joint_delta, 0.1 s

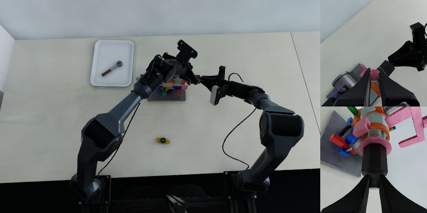R joints -4 112 -55 -81 -59 -19, 419 -166 138, 53 78 -34, 56 -2 83, 14. L joints -43 118 -112 -5 45 8, 426 -89 241, 48 -52 -70, -73 -69 1, 14. Camera -5 42 993, 34 -2 -94, -3 -100 1

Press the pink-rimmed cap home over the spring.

R511500501511507492486 L500500500500500500486
